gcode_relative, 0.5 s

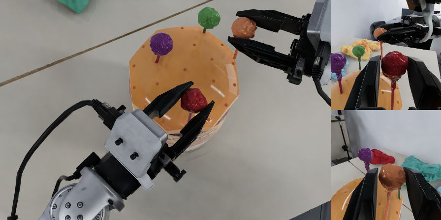R 337 -125 298, 69 73 -2, 73 -69 1, 27. L 281 -41 300, 37 -93 -1, -93 -37 0, 26. Camera 151 51 824, 24 -11 -96, -40 -92 0

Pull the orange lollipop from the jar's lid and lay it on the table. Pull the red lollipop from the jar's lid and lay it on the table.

T1 G91 G1 X0.5 Y0.0 Z0.0 A0.0 B0.0 C0.0 S24.0
T2 G91 G1 X0.2 Y0.0 Z0.0 A0.0 B0.0 C0.0 S23.1
